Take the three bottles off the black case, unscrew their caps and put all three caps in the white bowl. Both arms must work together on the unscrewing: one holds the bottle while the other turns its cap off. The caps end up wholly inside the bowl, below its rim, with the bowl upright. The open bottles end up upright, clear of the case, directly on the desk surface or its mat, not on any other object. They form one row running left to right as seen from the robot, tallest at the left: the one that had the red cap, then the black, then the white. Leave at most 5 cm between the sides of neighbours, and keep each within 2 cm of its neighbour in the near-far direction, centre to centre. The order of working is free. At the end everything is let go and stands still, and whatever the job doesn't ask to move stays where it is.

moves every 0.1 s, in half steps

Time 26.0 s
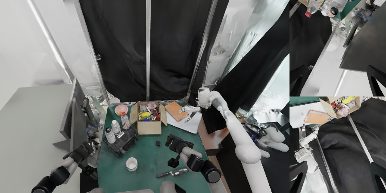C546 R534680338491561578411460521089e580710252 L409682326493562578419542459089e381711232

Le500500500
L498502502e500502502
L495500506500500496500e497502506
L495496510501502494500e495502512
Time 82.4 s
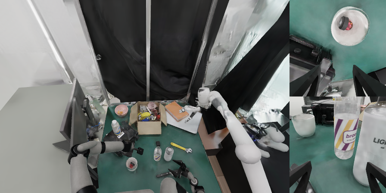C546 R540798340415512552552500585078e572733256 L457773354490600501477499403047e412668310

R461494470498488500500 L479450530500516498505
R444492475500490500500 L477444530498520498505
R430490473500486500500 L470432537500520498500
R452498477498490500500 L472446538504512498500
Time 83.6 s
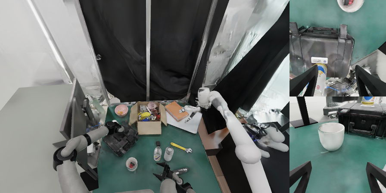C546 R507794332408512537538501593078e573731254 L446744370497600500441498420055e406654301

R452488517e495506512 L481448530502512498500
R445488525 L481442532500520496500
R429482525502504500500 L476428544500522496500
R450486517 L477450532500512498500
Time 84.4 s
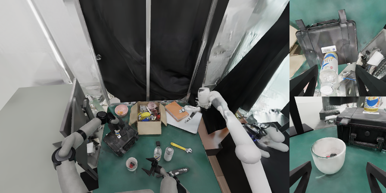C546 R487790340409514540541501591078e568737256 L440732377499600500421499438055e405654301

R463484529502506500500 L504494502500514498500
R452484538500510500500 L504494504500522498500
R437474548500512500500 L504494504502526498500
R459476532502508502500 L506496503500516498500
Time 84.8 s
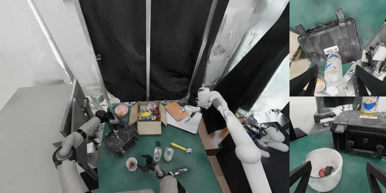C546 R477787347412514545545501589078e562742258 L440731377499600500413499451055e405655302

R466478537502508500500 L508496503500516498500e495514508
R460482544500512498500 L506494505502522498500
R446472557502514500500 L502498500500526500500
R466476537502508502500 L500500502500514500500
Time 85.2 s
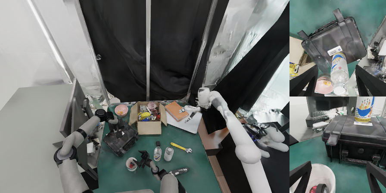C546 R469783355415513550551500586078e556746262 L440732377499600500407499464055e405658304

R468480539500508500500 L504496504500516498500
R463484547498512498500 L508494503502524498500
R450472559502514500500 L506496505502526498500
R472484540502510500500 L508496503500516498500
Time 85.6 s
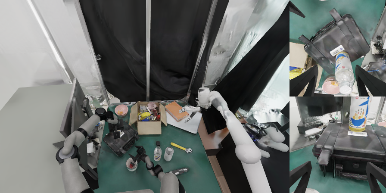C546 R462779363418513555556500583078e550749266 L440731377498600500402498478055e406659305

R474488538498510500500 L508496505500516496500
R465488547498512498500 L508494503500522498500
R452478558500512500500 L508496505500526498500
R472478542502508500500 L508498503502516498500
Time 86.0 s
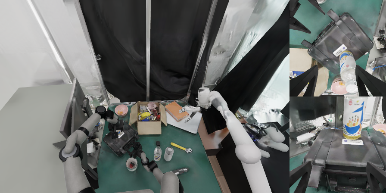C546 R455776372421513560561500579078e542752272 L440731378498600500400498492055e408661308

R476484540500508498500 L510498503502504496500
R467488549498510498500 L506496503
R459480554498510500500 L506496503
R472476542502508500500 L506496503
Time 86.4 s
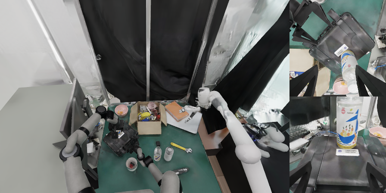C546 R450773380424514564564501577078e536752277 L440732378498600500400498494055e408661308

R479484532500506498500 L506494503
R479494528498506498500 L506494503
R479496526498506498500 L506496503
R484488525 L504498502
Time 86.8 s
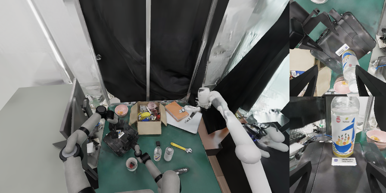C546 R446770386426513566567500574078e531752282 L441731378499600500400499494055e408661308

R488494519500504498500
R491498515
R491500513498504498500
R491498513
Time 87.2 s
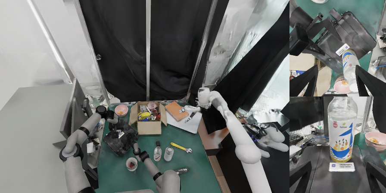C546 R444769389427513567568500573078e528752285 L441731378499600500400499494055e408661308

R491498511498504498500
R491500511
R493502507
R498504504
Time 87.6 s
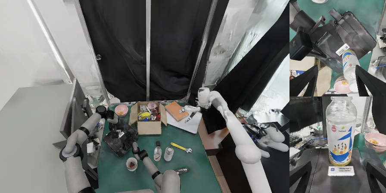C546 R442768391428514568568500573078e527751286 L441731378499600500400499494055e408661308

R500504500
R500506500
R500506500
R500506500
hold
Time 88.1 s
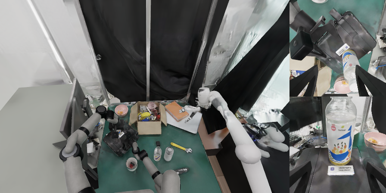C546 R443768391428514568569500573078e526751286 L441731378499600500400499494055e408661308

hold
hold
hold
R480502520
R460506538
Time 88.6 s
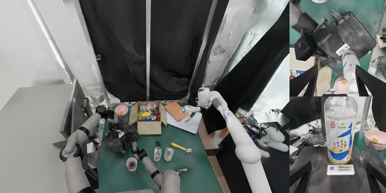C546 R440771393429517568569500572078e524751288 L441731378499600500400499494055e408661308

R447498551
R442488555506500505500
R453488546504500504500
R454492544
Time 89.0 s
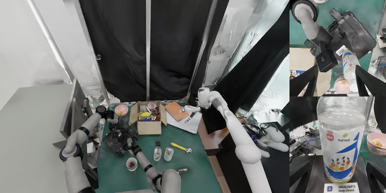C546 R431773402430516569570500571078e513746298 L441731378499600500400499494055e408661308

R449496547
R456494538
R466484523504498504500
R476486518
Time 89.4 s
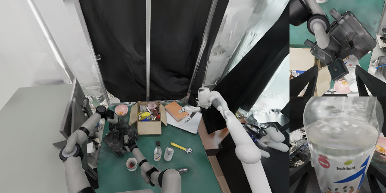C546 R424773409430516569570499571078e504740305 L441731378499600500400499494055e408661308

R487494511502498502472
R494494503502496502472
R498492500502496502484
R498494500502498502487
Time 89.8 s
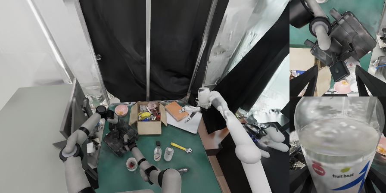C546 R423773410430516569570499571064e502738306 L441731378499600500400499494055e408661308

R498494500502498502487
R498494500502498502487
R498484500
R498472500
R512468477
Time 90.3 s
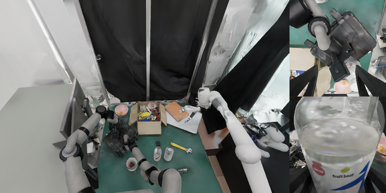C546 R423773409429517568569499572064e503739306 L441731378499600500400499494055e408661308

R524464456
R536476443
R544494442
R535500453
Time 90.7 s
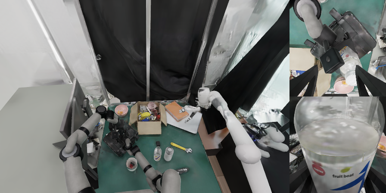C546 R429770397428516568569499573064e515748295 L441731378499600500400499494055e408661308

R531494453
R529484453
R528482455
R518490476
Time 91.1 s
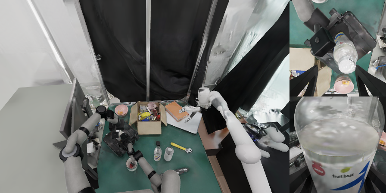C546 R434770388428516568569499573064e522751288 L441731378499600500400499494055e408661308

R516490481
R514482481
R512478479
R512486481
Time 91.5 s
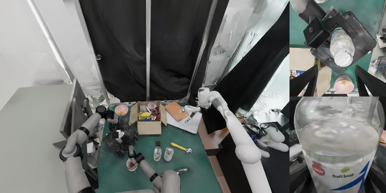C546 R436770384428517568569499573064e525752284 L441731378499600500400499494055e408661308

R509486485
R507484489
R507482491
R509482491
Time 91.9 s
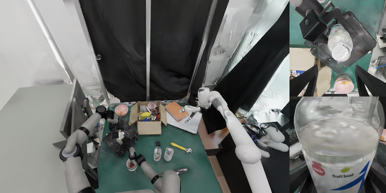C546 R437771381428517568569499573064e527753282 L441731378499600500400499494055e408661308

R509482491
R505484494
R502482500
R500482502
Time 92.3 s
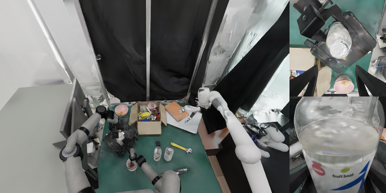C546 R438771379428517568569499573064e529753281 L441731378499600500400499494055e408661308

R500480502
R500480502
R500480504
R500486502
R500492502
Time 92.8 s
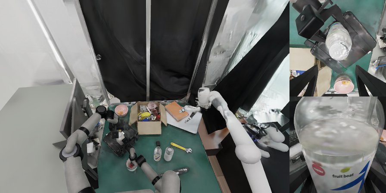C546 R438769380429516568569499572064e529753281 L441731378499600500400499494055e408661308

R500492502
hold
hold
L498516500
L496534500
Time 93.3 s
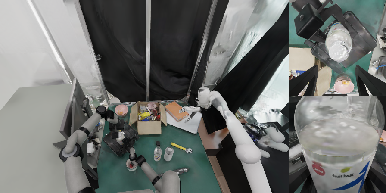C546 R438769380429515569569500572064e529753281 L441733378500600501400500494055e407662308

L496546500
L496546500
L498540500
L502538500
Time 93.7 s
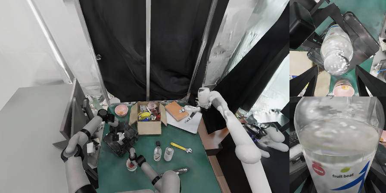C546 R438769380429515569569500572064e529753281 L440741378500600500400500493055e406667309

L502526500
L500514500
L500504502500502500473
L502500502500502500473
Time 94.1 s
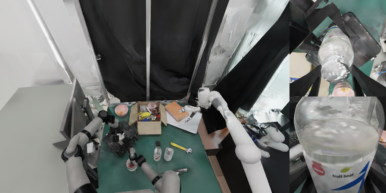C546 R438769380429515569569499572064e529753281 L440744378500600500400500493042e406669309

L500500500500502502485
L498500498500502502490
L498500498500502502490
L498500500500500502490
L496500500500458502490
L500498500500418502490
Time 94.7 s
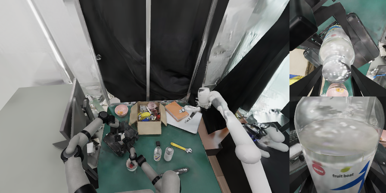C546 R439769380430516569570499571064e529753281 L441745379500600500402500483040e406668309

R494496497 L499500494500400502490
R492496495 L496494496500400500490
R494496495 L492498495498400500490
R496496498 L494498497500398500490
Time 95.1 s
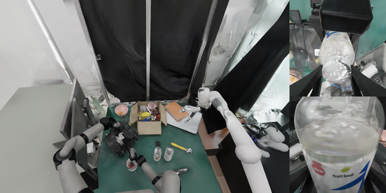C546 R439769380429516569570499572064e529753281 L440745378500600499446500416039e402662303

R496496500 L496498498500400502490
R498496500 L498498498500400502490e509504511
L500502498500400500490e516516520
L502502500502400500490
